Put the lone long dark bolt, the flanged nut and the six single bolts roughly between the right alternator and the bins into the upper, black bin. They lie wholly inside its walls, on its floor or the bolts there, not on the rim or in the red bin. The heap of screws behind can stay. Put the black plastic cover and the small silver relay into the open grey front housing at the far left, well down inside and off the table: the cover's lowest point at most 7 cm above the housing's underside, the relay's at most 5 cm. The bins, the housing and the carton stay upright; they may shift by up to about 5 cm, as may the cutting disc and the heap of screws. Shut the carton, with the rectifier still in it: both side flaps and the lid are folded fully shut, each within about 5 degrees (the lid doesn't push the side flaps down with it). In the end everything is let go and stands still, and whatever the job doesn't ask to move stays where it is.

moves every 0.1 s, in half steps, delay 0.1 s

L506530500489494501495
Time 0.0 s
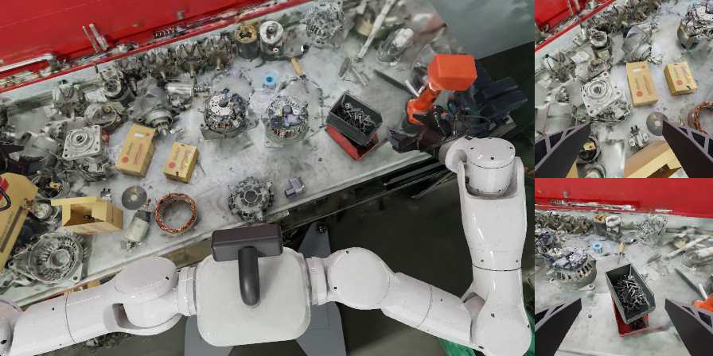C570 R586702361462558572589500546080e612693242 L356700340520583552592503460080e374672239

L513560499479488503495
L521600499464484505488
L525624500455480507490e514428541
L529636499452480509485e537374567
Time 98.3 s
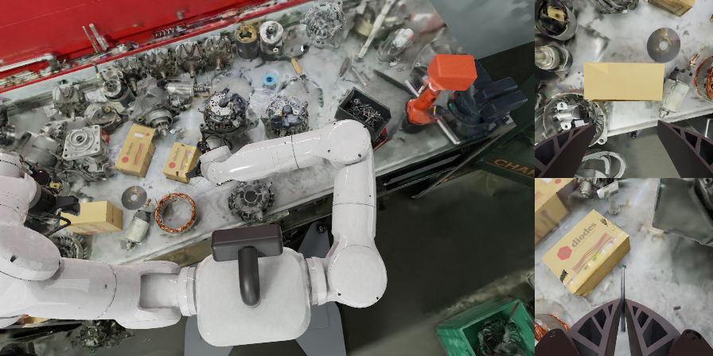C570 R451760356468586539588512546004e549684336 L365732309500600500599500511070e411624260

R564386523e576432478
R593414530e599448469
R609436534
R623464537
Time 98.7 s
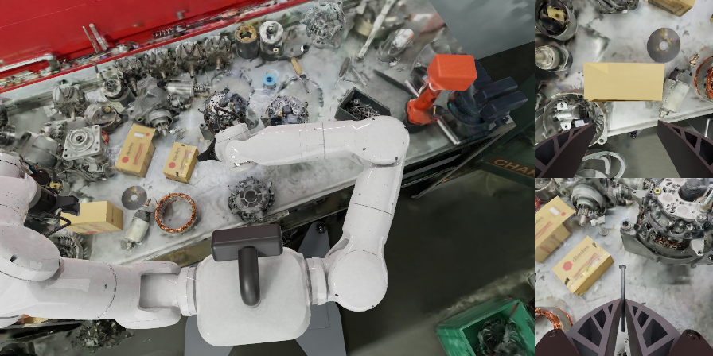C570 R463741359467586539587512547004e562673332 L365732309500600500599500511070e411624260

R626476538
R630486539498502500496
R631488537
R630486539
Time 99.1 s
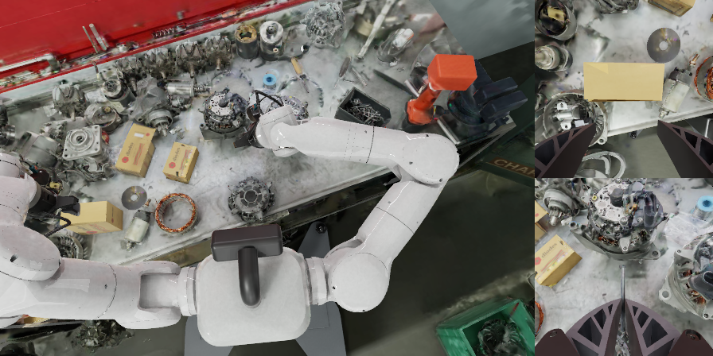C570 R491735368467586538587512547004e587674320 L365732309500600500599500511070e411624260

R630486539e576508427
R630488539e564508428
R632488540
R630488539
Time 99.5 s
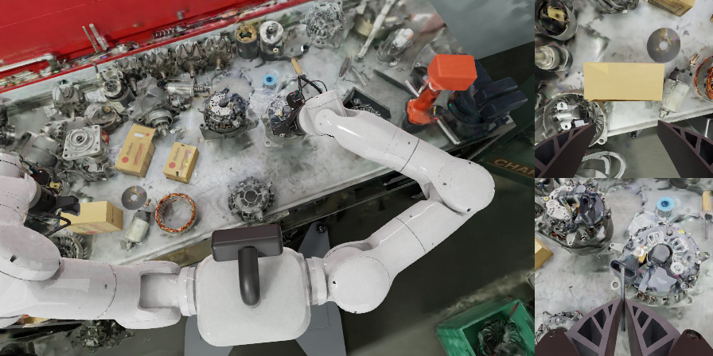C570 R517732375467586538587512548004e601676306 L365732309500600500599500511070e411624260

R630486541
R630484541
R633488538
R641490538
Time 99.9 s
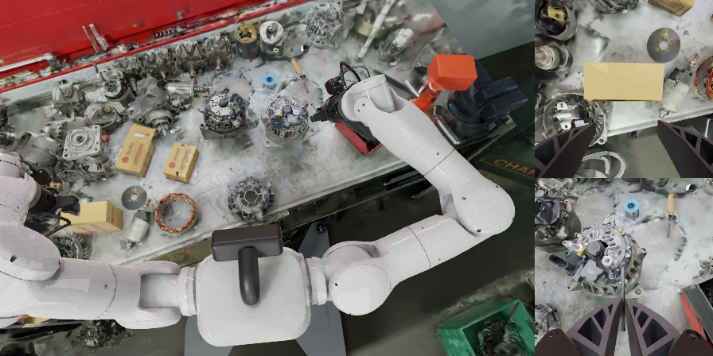C570 R538729382466586538587513548004e608676296 L365732309500600500599500511070e411624260

R642492540499504496496
R635494538
R633496538
R613510535e482466512
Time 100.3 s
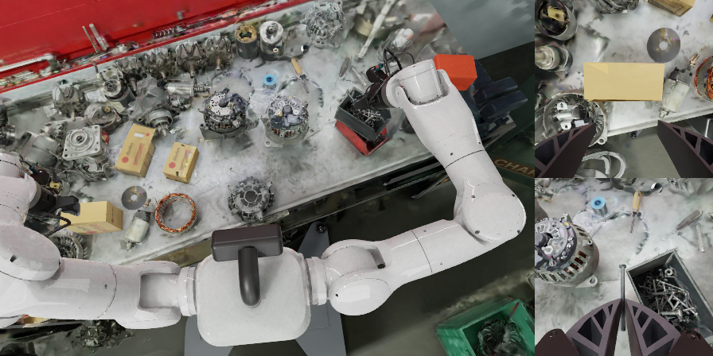C570 R569727391467586538587512548004e608669291 L365732309500600500599500511070e411624260

R594526528e477462519
R557558510497504495496
R524584504
R501598496
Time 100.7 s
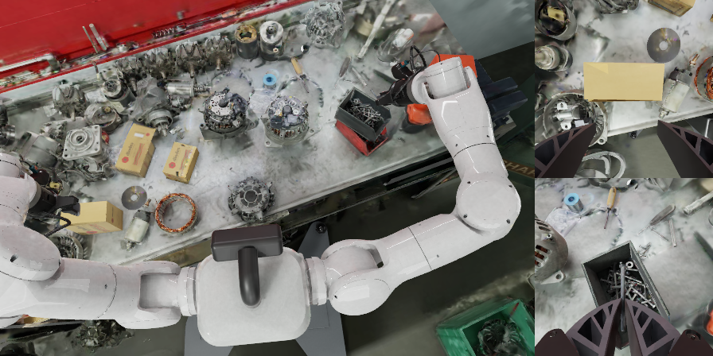C570 R584734396468586539588511546004e606666294 L365732309500600500599500511070e411624260

R499596496
R497584495e496510517
R497574495e493508519
R501546494499498498514
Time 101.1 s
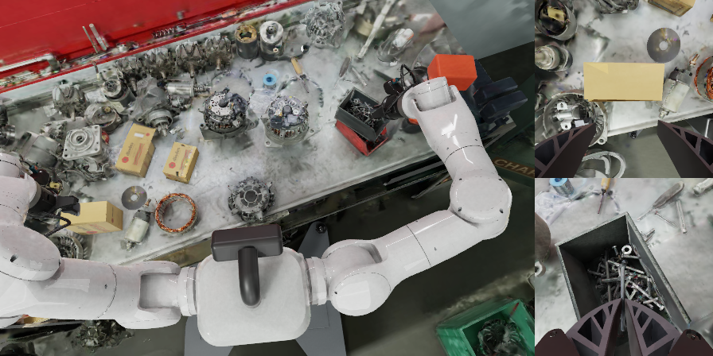C570 R584749396468586540588512546004e606670296 L365732309500600500599500511070e411624260

R501518496498498500512
R500502500500500500509
hold
hold
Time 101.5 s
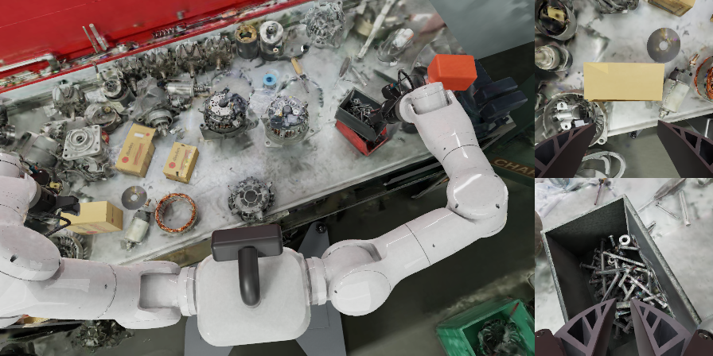C570 R585755396468586539588512546014e605671298 L365732309500600500599500511070e411624260

hold
hold
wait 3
R500468500499500498500
R500438498499500496500
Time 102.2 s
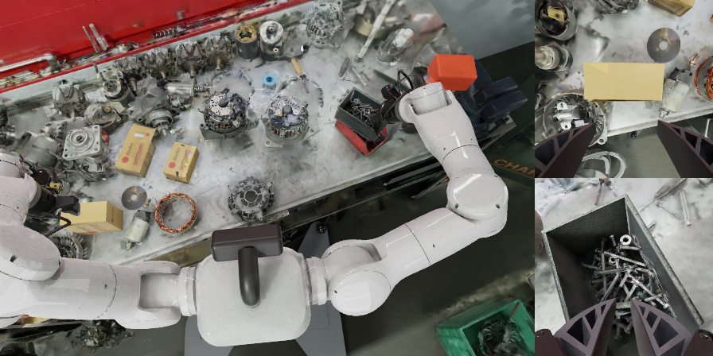C570 R584755396468586539588512546015e605671298 L365732309500600500599500511070e411624260

R502398486502500492500
R505380466501500490500
R509384440500504477500e508450428
R515402417499508463500e502444418
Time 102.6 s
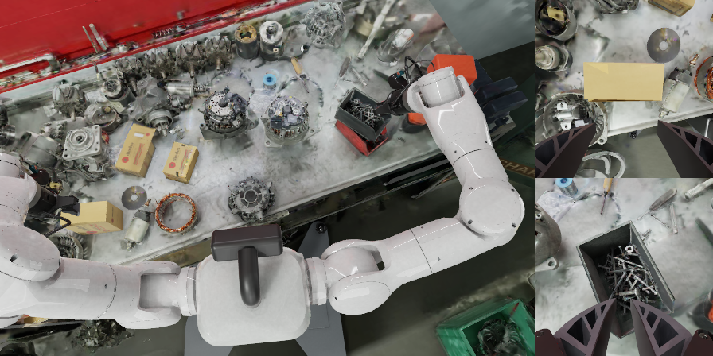C570 R586734390476589538589506545015e607665289 L365732309500600500599500511070e411624260

R512436414499504465500
R508460428498502475500
R509486457497502487500e480454466
R506494485
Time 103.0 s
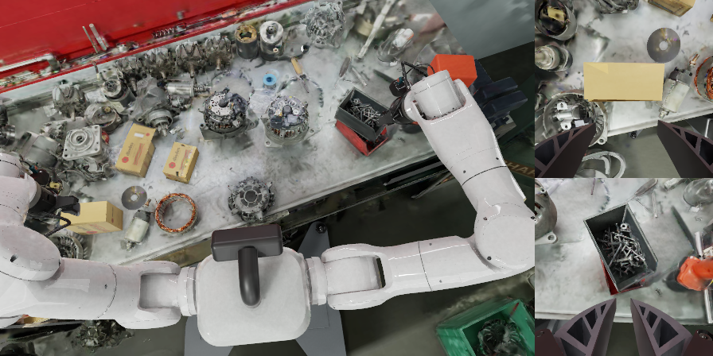C570 R588722376495593538590488542015e606655276 L365732309500600500599500511070e411624260

R503502497
hold
hold
hold
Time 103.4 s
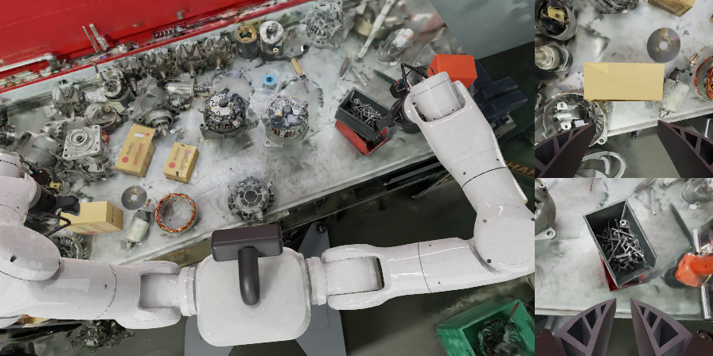C570 R588722374496593537590487541015e605652275 L365732309500600500599500511070e411624260

hold
hold
hold
hold
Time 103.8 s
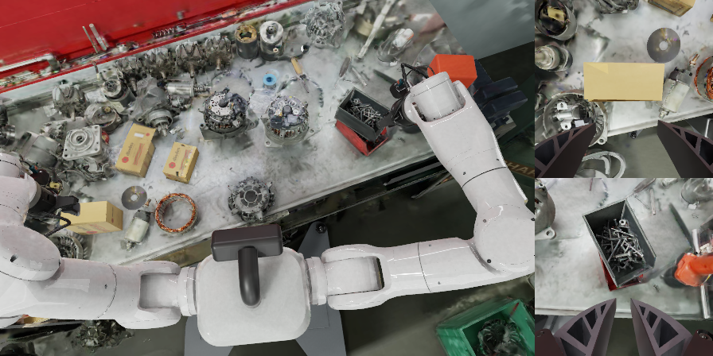C570 R588722374497593537590487541015e605652275 L365732309500600500599500511070e411624260

hold
hold
hold
hold
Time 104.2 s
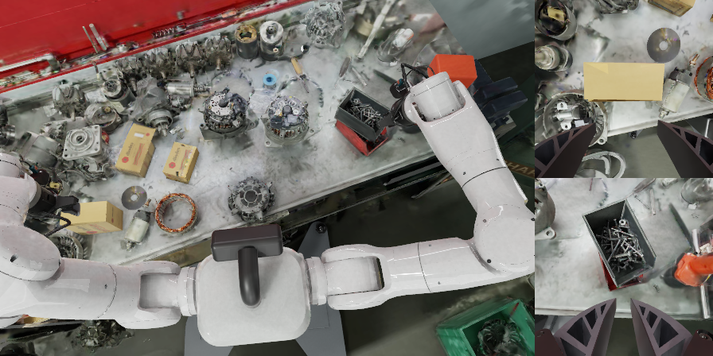C570 R588722374497593537590487541015e605652275 L365732309500600500599500511070e411624260

hold
hold
hold
hold
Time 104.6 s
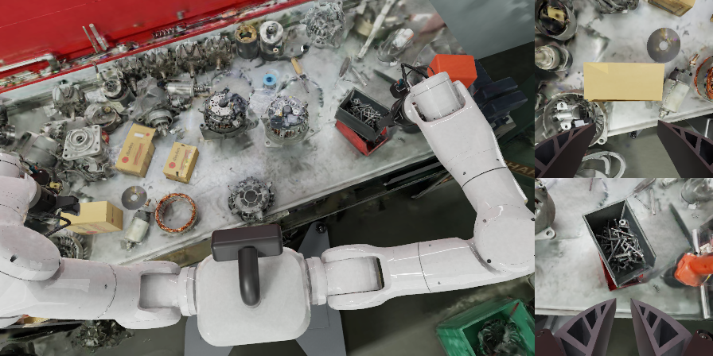C570 R588722374497593537590487541015e605652275 L365732309500600500599500511070e411624260

done
